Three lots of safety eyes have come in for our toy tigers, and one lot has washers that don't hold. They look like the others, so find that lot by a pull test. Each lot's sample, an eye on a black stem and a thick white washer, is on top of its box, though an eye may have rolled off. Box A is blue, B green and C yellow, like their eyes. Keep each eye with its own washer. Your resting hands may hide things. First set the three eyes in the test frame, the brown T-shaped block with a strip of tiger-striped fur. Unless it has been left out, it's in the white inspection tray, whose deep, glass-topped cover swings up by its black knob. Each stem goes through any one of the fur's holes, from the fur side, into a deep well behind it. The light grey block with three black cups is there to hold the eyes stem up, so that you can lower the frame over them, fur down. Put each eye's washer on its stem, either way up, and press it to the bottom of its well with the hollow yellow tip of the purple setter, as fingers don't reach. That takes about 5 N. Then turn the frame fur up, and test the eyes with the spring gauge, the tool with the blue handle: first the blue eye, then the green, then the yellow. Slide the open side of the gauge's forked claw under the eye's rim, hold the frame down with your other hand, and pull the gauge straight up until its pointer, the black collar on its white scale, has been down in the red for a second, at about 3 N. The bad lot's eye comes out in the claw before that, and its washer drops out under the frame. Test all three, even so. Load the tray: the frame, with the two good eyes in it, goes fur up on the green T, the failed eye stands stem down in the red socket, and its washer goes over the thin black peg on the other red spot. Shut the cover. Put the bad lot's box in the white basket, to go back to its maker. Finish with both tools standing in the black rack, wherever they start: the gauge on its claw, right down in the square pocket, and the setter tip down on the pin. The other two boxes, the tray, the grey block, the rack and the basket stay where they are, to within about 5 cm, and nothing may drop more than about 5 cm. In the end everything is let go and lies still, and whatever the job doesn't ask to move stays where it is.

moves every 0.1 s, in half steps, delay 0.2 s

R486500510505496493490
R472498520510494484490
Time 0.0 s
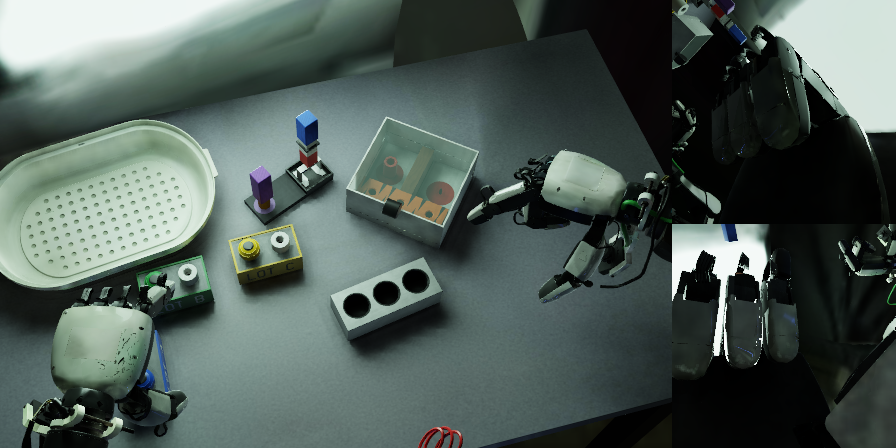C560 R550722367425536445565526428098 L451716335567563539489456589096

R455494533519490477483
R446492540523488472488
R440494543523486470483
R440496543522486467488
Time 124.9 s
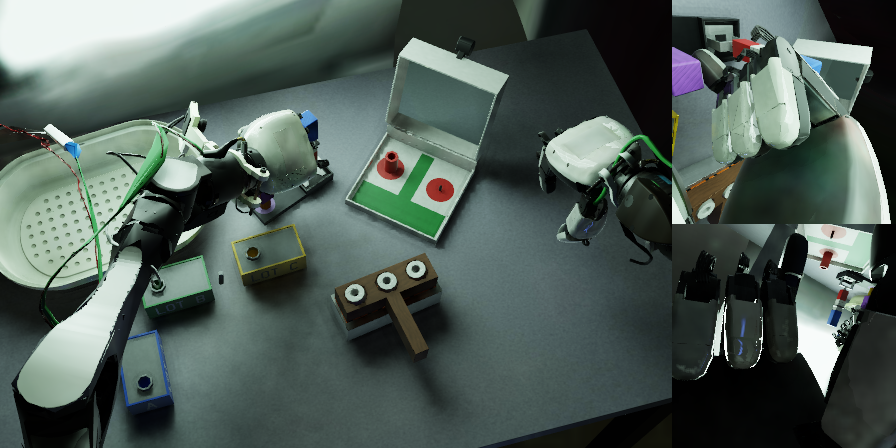C560 R567727386445583494523508403050 L473733401499600501581500559021

L500490500
L500480500
L500466500
L499456502
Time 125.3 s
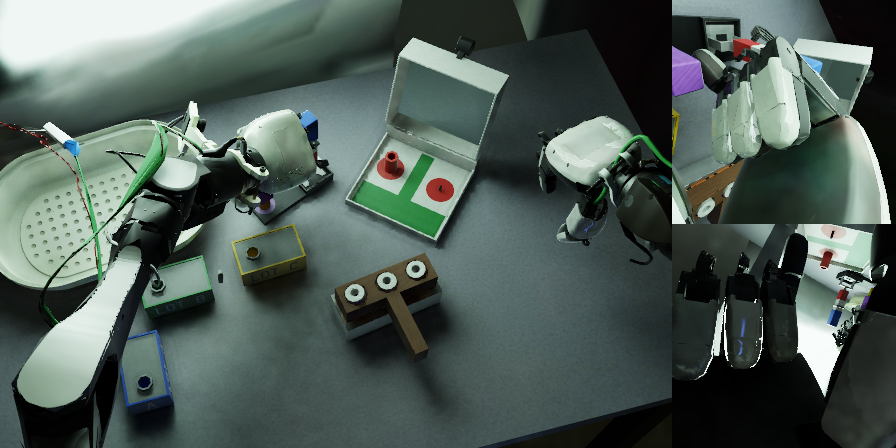C560 R567727386445583494523508403050 L473732400499600500581501559021

L506444494503504499490
L512436483502508501490
L524452462502514501490
L532468450504520501490
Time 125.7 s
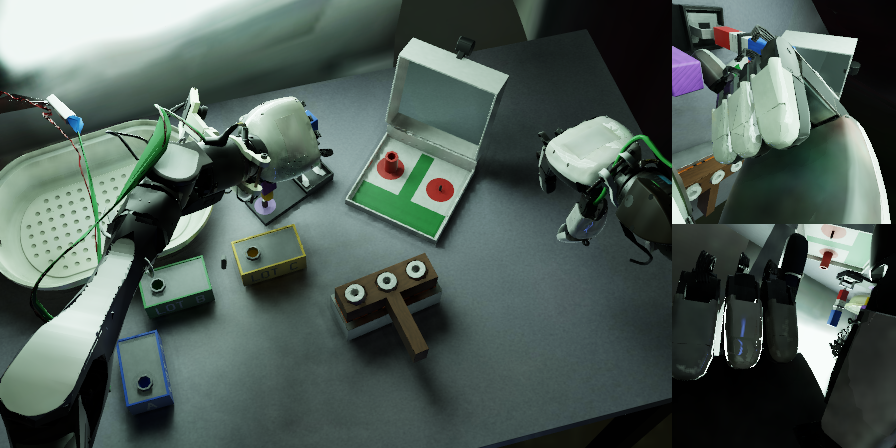C560 R567727386445583494523508403050 L476723399500600499582500557021

L538484439502520501490
L541484438499520502490
L541484438499520502490
L540482442502522501490
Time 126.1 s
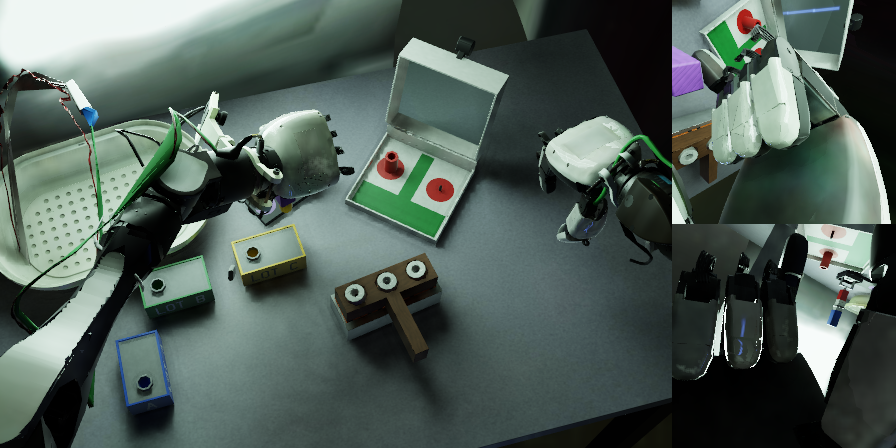C560 R567727386445583494523508403050 L483719388500600500589500546021

L541482442502522501490
L542482441502520501490
L542482441502520501490
L541484442500520500490
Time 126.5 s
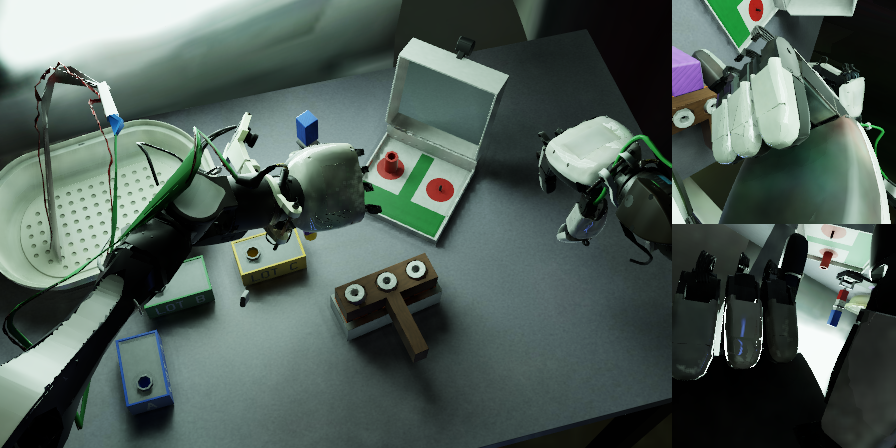C560 R567727386445583494523508403050 L492716377499600500595500532021

L535484449500518500490
L529486459502516501490
L522488467502512501490
L517492476502508501490
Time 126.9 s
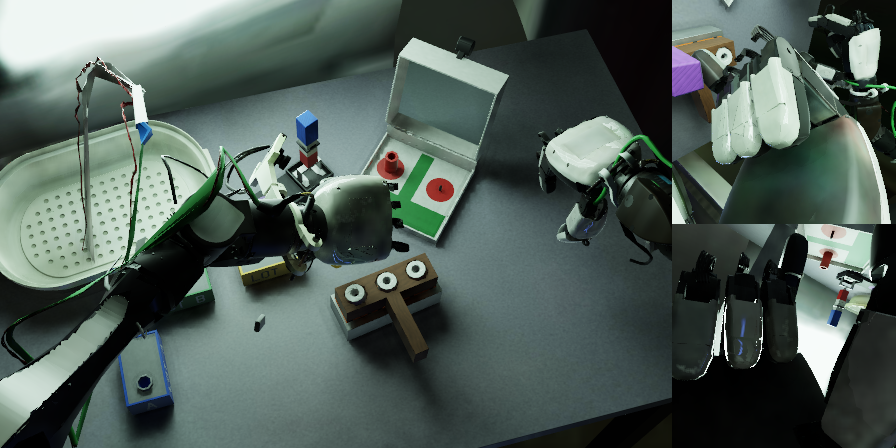C560 R567727386445583494523508403050 L500714367500600500598500520021

L513498481501506498490
L509504486500504500490
L507508487500504500490
L506508489
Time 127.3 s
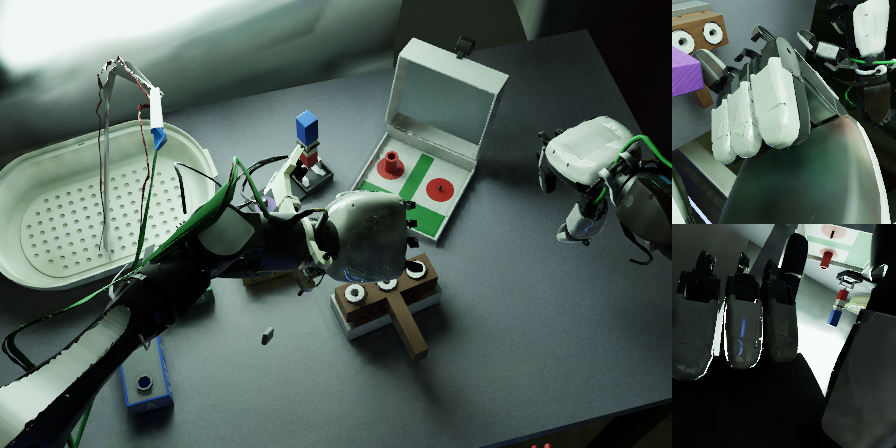C560 R567727386445583494523508403050 L503713363500600501599500515021

L506508489500504500490
L505508491
L505506491
L504504495
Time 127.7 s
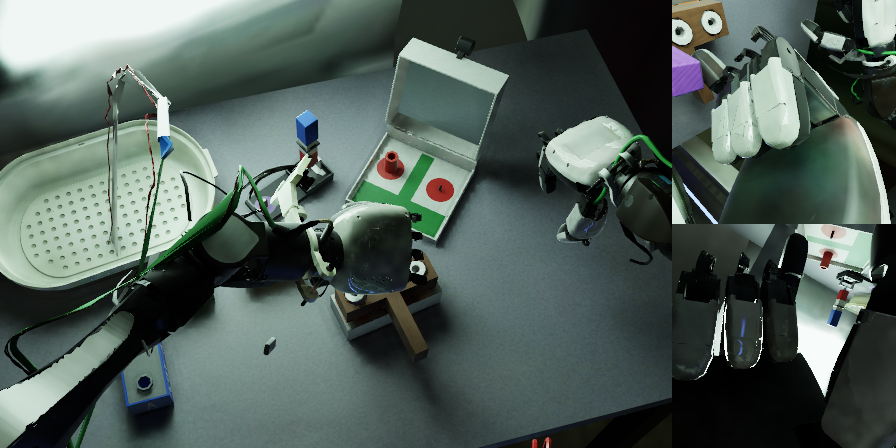C560 R567727386445583494523508403050 L504715361500600501599500512021

hold
hold
hold
hold
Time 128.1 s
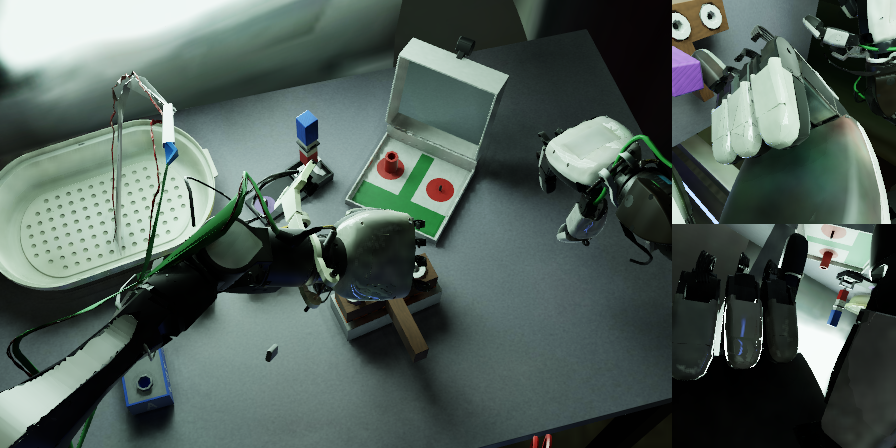C560 R567727386445583494523508403050 L505715360500600501599500512021

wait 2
L497504501500502500490
L495508502
L496514499
L498520499
L501516496
L499512497
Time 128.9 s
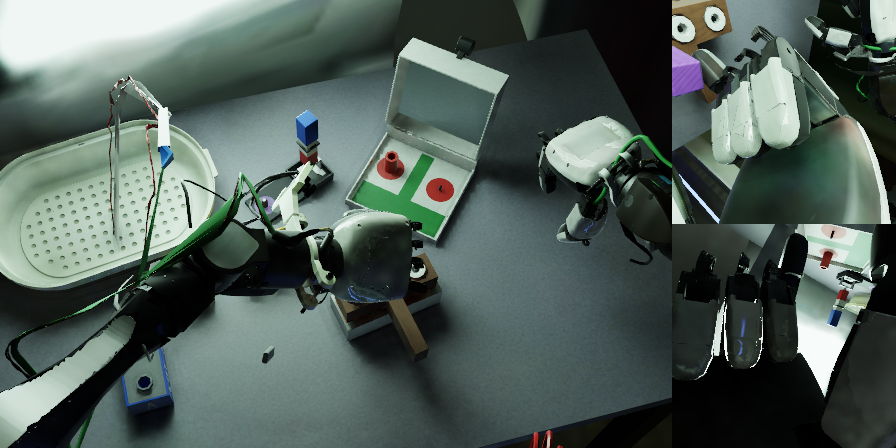C560 R567727386445583494523508403050 L504718360500600501599500511021

L498512495
L494514492
L496518492
L498520493
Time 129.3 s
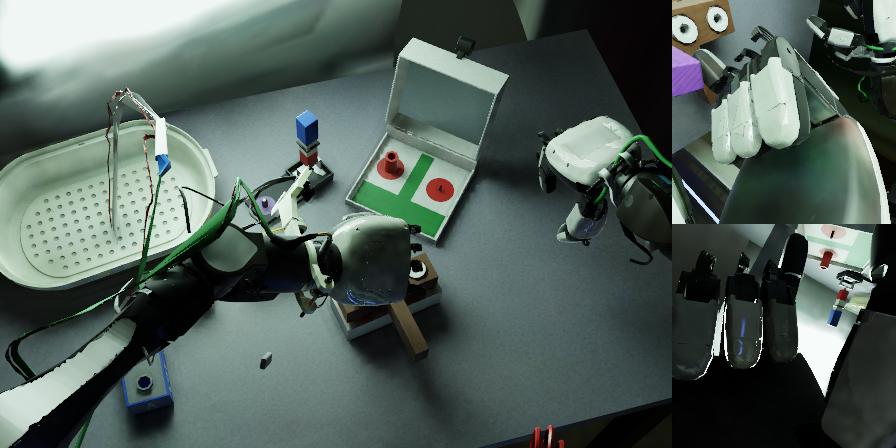C560 R567727386445583494523508403050 L504719360500600501599499511021

L499516496
L499514496
L499516497
L499516497
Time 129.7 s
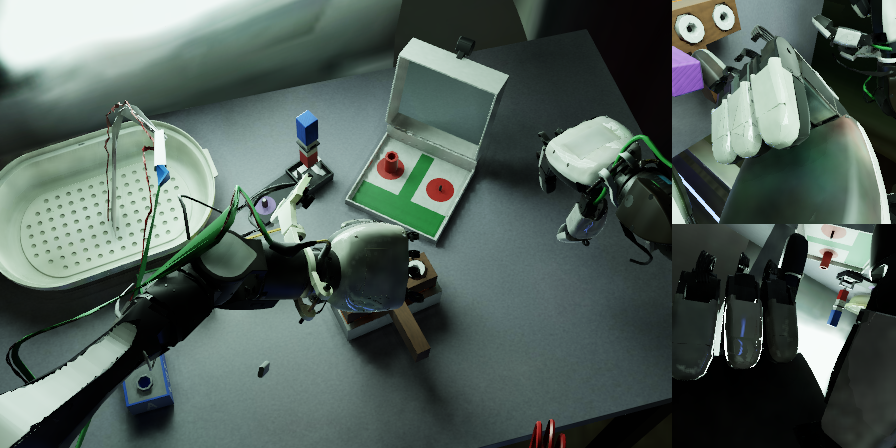C560 R567727386445583494523508403050 L504721359501600502599499511021

L498518495
L496518492
L496516492
L494516492
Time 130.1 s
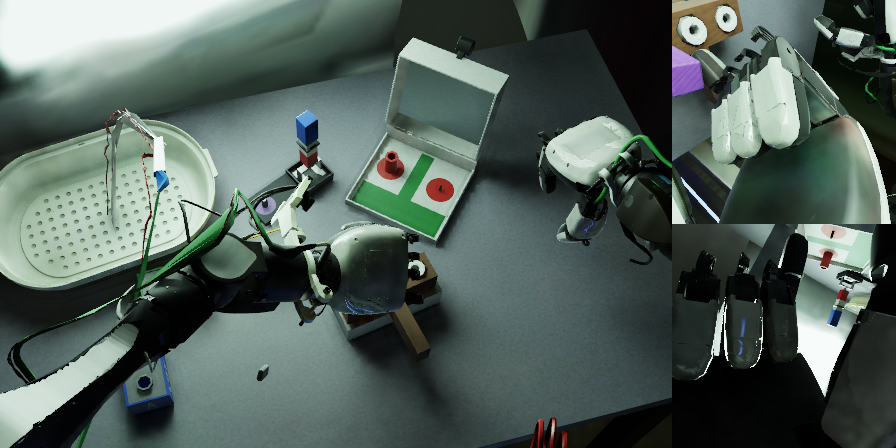C560 R567727386445583494523508403050 L504722359501600502599499511021

L494516492
L496516492
L497516490
L494516492
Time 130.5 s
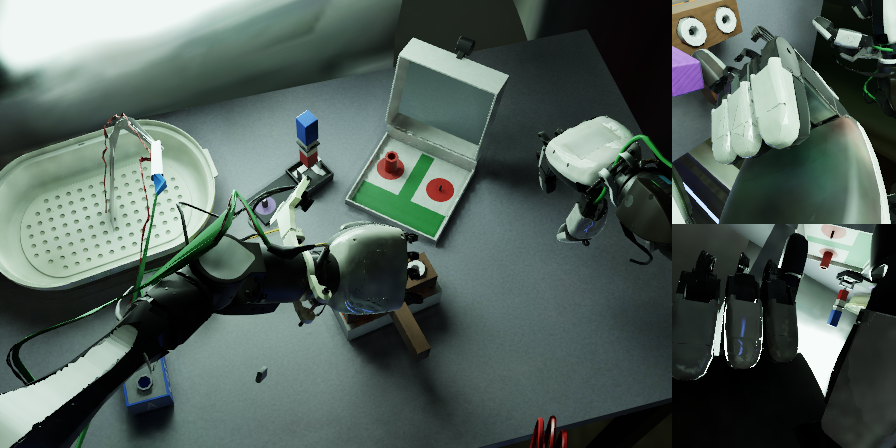C560 R567727386445583494523508403050 L504722359501600503599498512021

L495516490
L495516490
L498510495
L499506497
L500494500
L502482505
L502468505
L503456503
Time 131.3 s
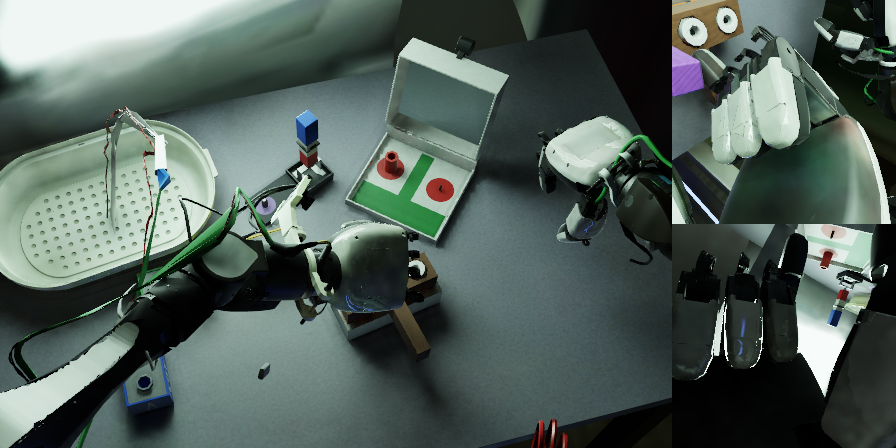C560 R567727386445583494523508403050 L504721359500600500599500512021

L513452507
L522450510
L533470514
L539488516
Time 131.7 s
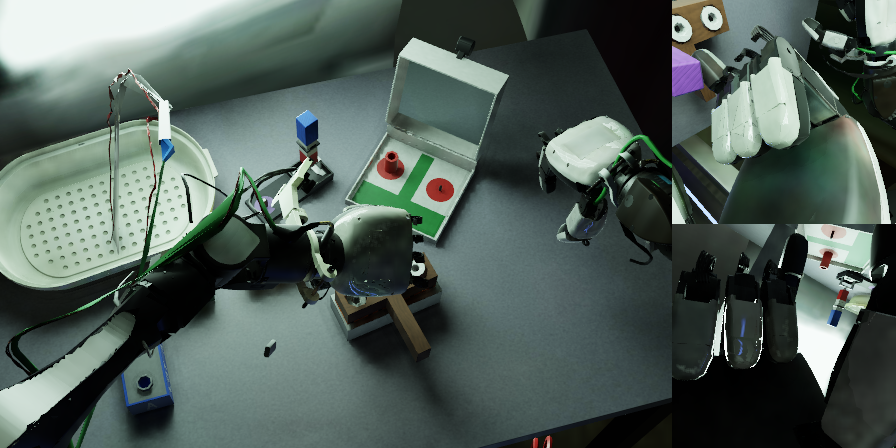C560 R567727386445583494523508403050 L505713361500600499599500514021

L537502511
L530502511
L520500509
L514504507
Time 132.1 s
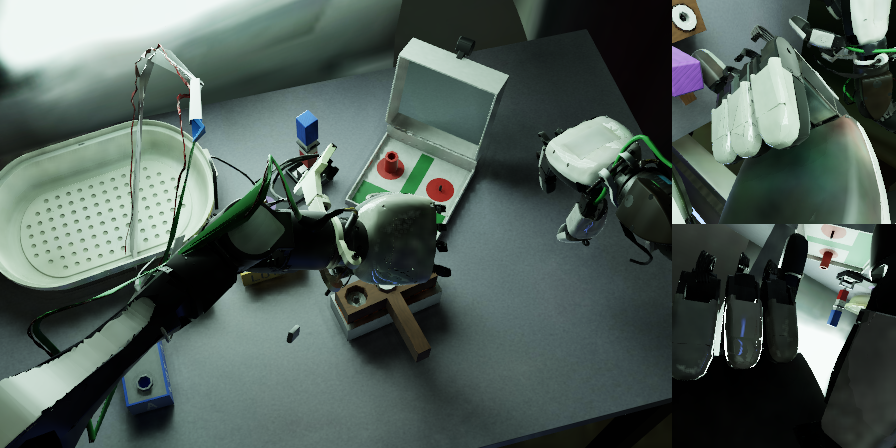C560 R567727386445583494523508403050 L511712363500600500599500511021

L511510504
L508514503
L506516502
L506514502
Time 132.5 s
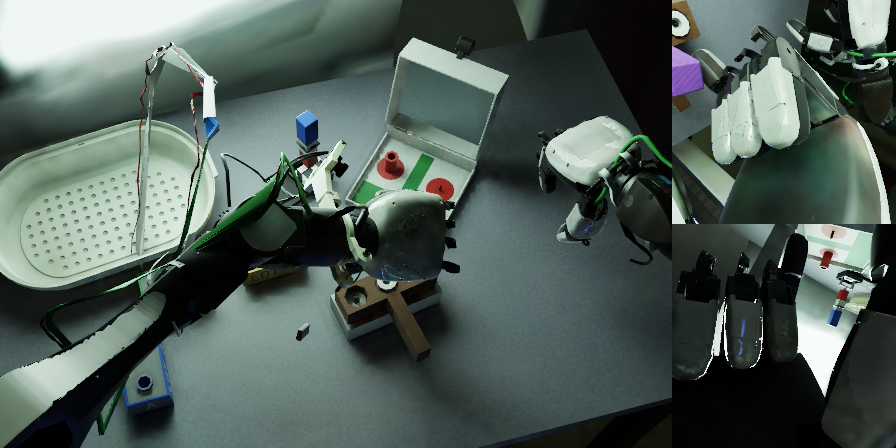C560 R567727386445583494523508403050 L513713364500600501599500511021

L506508502
L504504499
hold
hold
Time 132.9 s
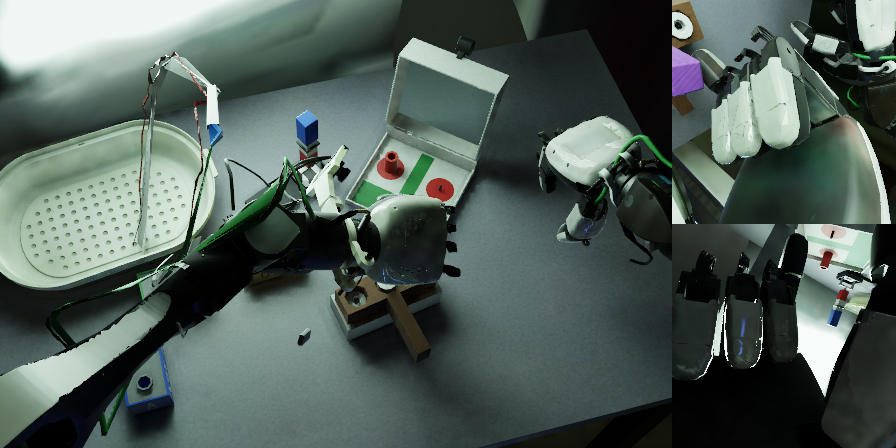C560 R567727386445583494523508403050 L513715364500600501599500511021

hold
L502504501502502501490
L501508503506502500490
L502512501
L501512498
L501512498
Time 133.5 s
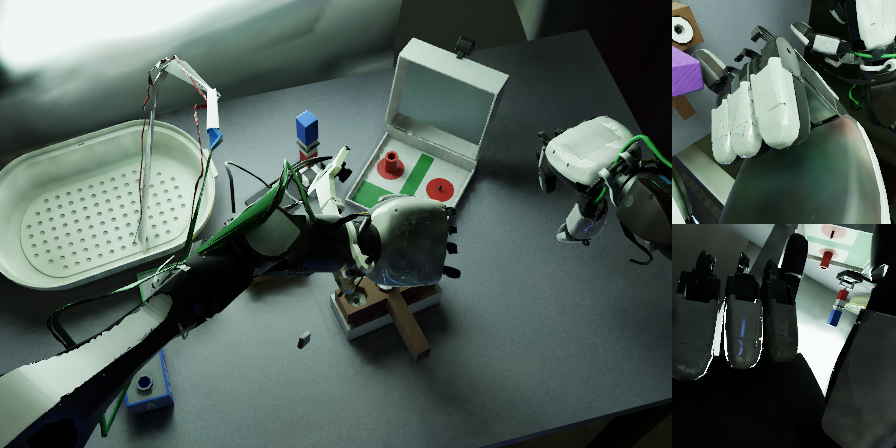C560 R567727386445583494523508403050 L513716365499600504599500511021

L500512500
L499510496
L500508494
L498508495
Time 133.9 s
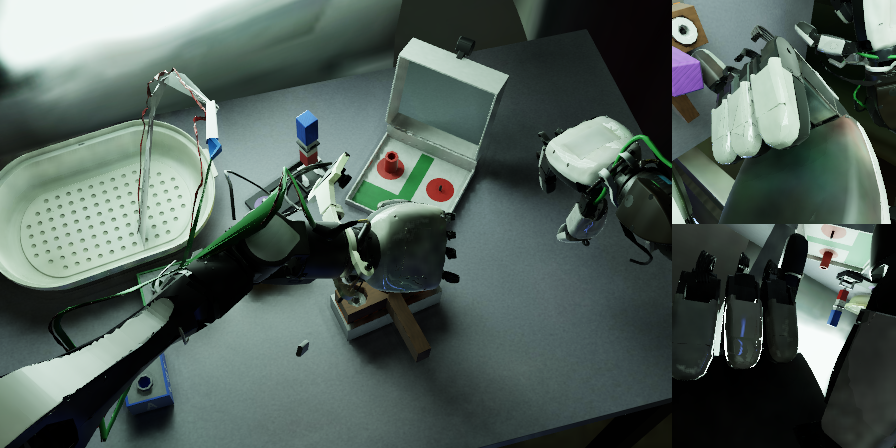C560 R567727386445583494523508403050 L514718364500600504599500510021

L496512492
L496518492
L496522494
L496518494
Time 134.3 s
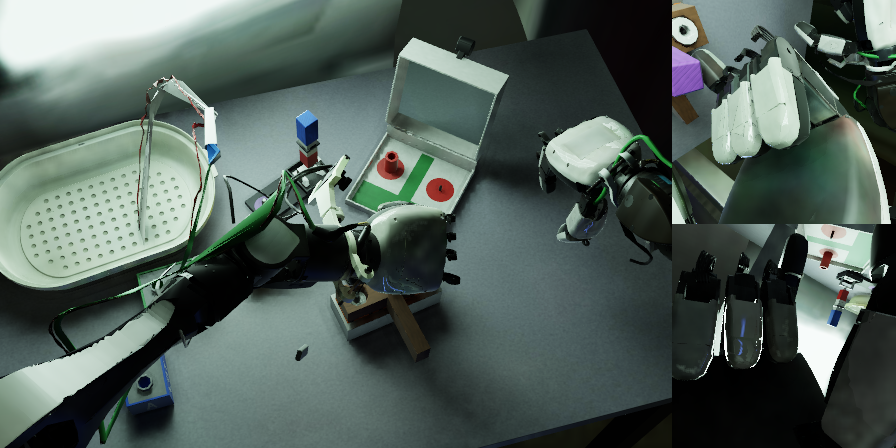C560 R567727386445583494523508403050 L514719364500600505599499511021

L499514496
L499518497
L497518497
L494520494
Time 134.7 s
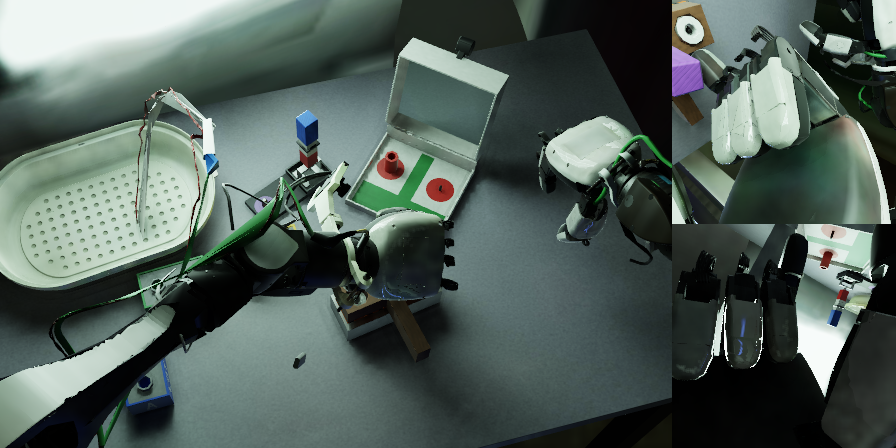C560 R567727386445583494523508403050 L514721364501600505599499510021

L493524489
L494524487495500502490
L495516490
L495516490
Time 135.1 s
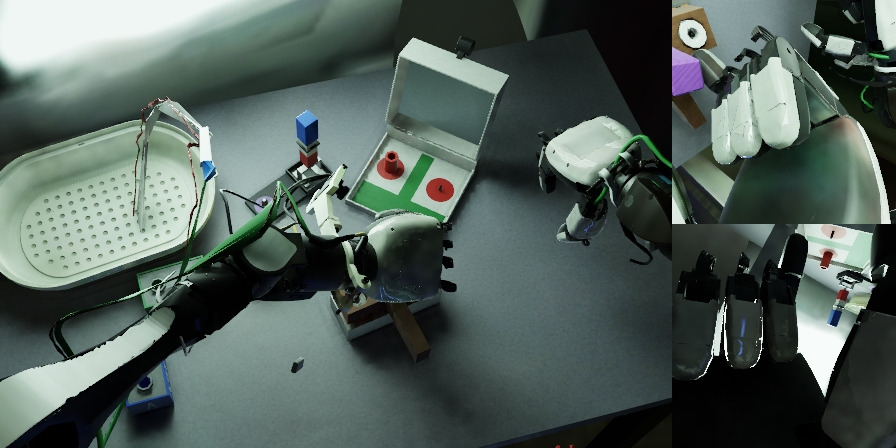C560 R567727386445583494523508403050 L514722364501600506599498511021

L495516490
L495516490
L495514490
L495514490
L495514490
L498510493
L499504496
L502492501
L502482505
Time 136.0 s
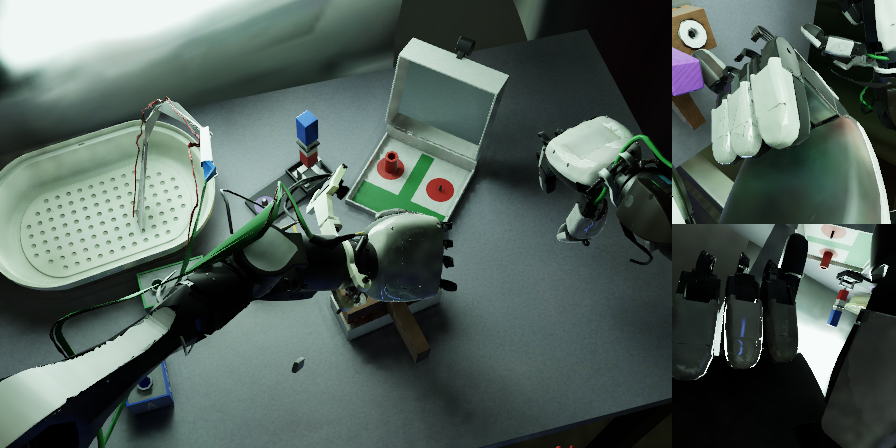C560 R567727386445583494523508403050 L514722364501600505599499512021

L502464505
L505450504
L513444511
L523444514
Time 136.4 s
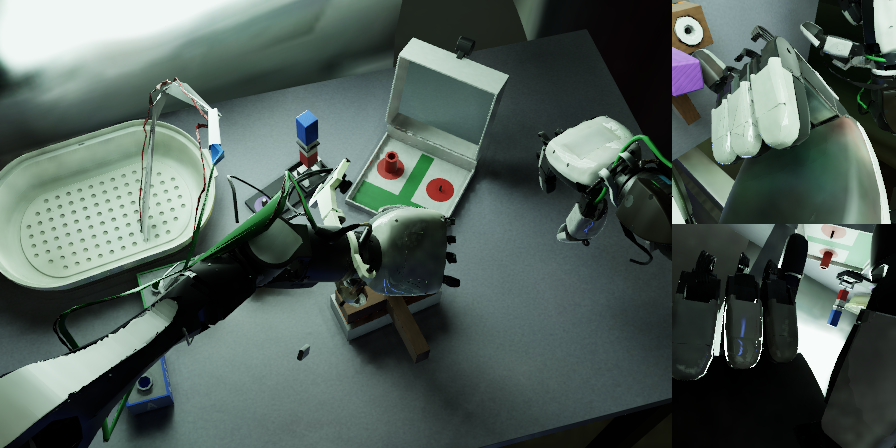C560 R567727386445583494523508403050 L514718364500600501599500512021

L533462520
L540482518
L537494515
L529496514
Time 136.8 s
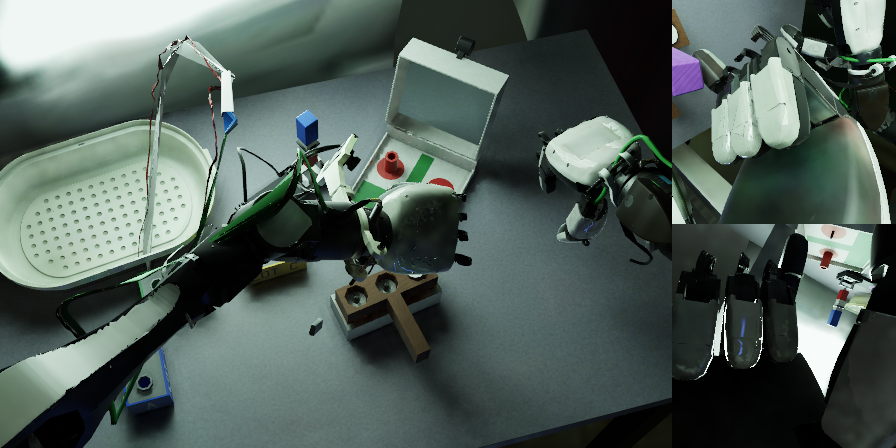C560 R567727386445583494523508403050 L518712366499600502599500511021

L521494514
L516500510
L510504508
L507508505
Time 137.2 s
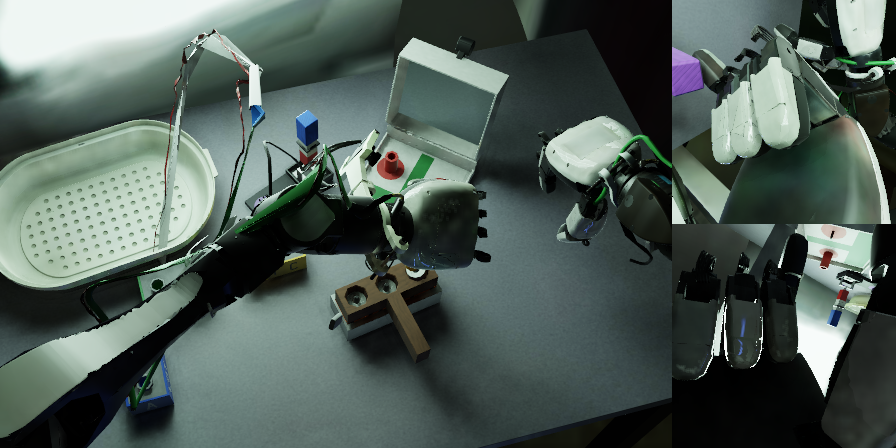C560 R567727386445583494523508403050 L522712368499600502599500511021

L507508505
L507506505
L507500505
L505496504
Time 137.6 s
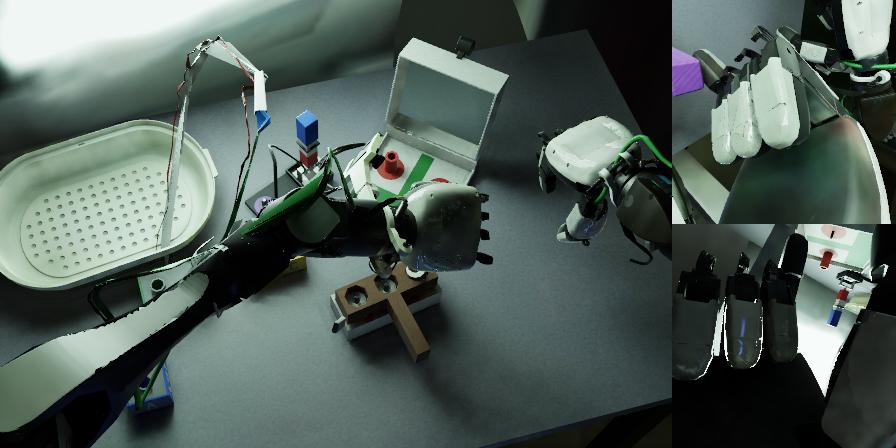C560 R567727386445583494523508403050 L523715368499600502599501511021

L505494504
L502494505
L502494505
L503494503
L502494501
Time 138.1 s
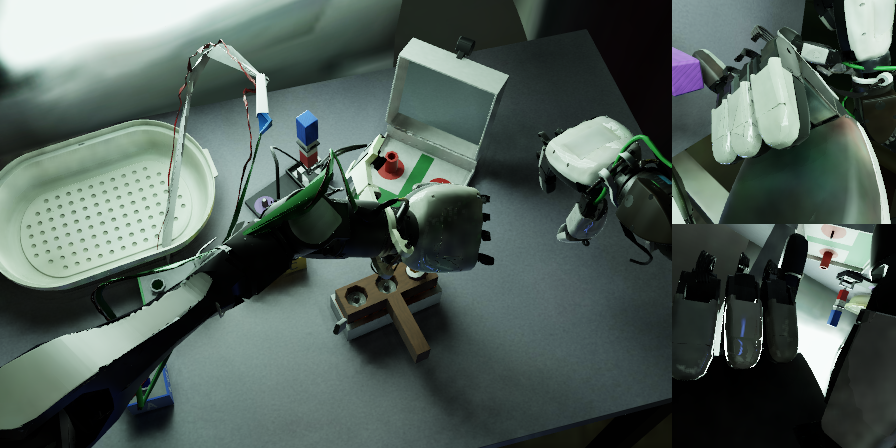C560 R567727386445583494523508403050 L523716369499600502599501511021

L501496503
L501496503
hold
hold
hold
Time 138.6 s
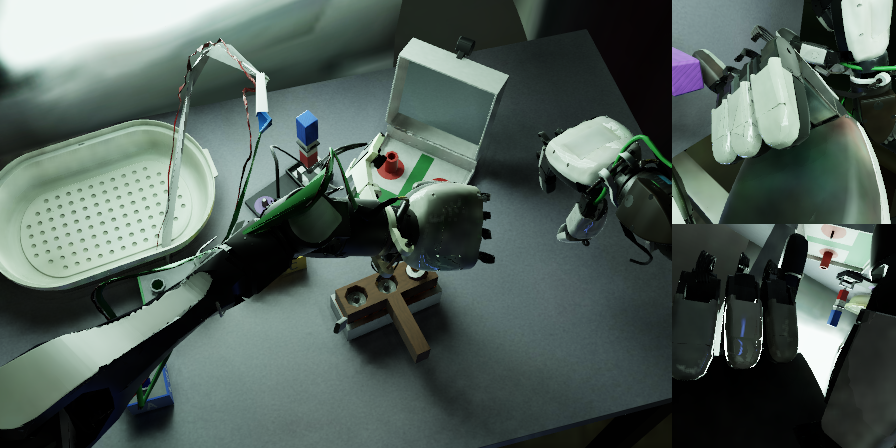C560 R567727386445583494523508403050 L523715369499600503599500511021

hold
L500504500504500501490
L503508499506500502490
L501512498
L499516496
L498514499
L498514499
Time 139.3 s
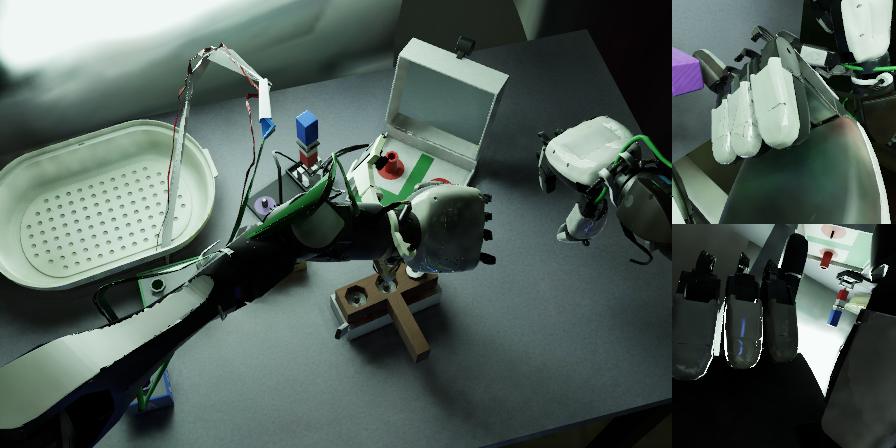C560 R567727386445583494523508403050 L523716369499600506599501511021

L499514496
L496514492
L496512492
L493514491
